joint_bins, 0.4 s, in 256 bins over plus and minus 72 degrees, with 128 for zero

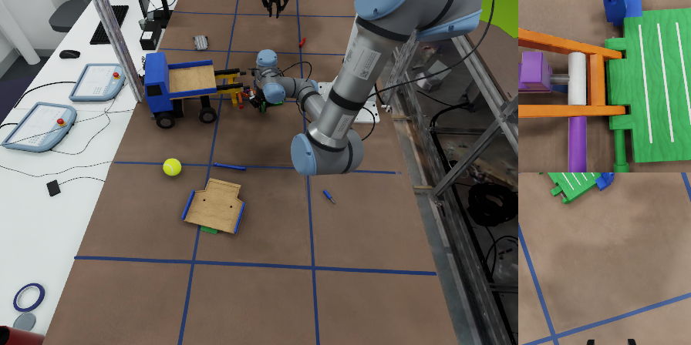R joints 44 -81 134 -109 121 -16, 357 -343 242, 0 0 -100, 95 -32 0, 32. L joints -26 -126 -89 -110 -108 3, 399 66 17, 5 -17 -98, -98 -20 -1, 21. Camera 379 1118 998, 2 -57 -82, -100 -3 0

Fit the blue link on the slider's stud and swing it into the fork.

128 128 128 128 128 128 94 126 130 118 137 126 128 64
